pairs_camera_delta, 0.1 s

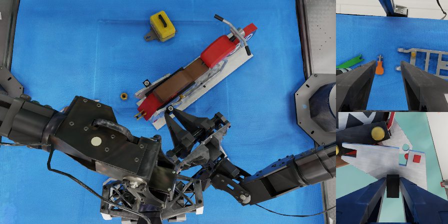R 8 9 522, -67 -65 37, -74 50 -45, 14. L -20 180 439, 4 60 80, -100 6 0, 26. Camera 675, 4 -19 -98

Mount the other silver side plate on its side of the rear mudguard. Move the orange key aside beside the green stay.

R: position x=-2 y=-1 z=-1 rotation rx=+0.0 ry=-0.2 rz=+0.1 grip=-14 | L: position x=+0 y=+0 z=+0 rotation rx=+0.0 ry=+0.1 rz=+0.1 grip=+1
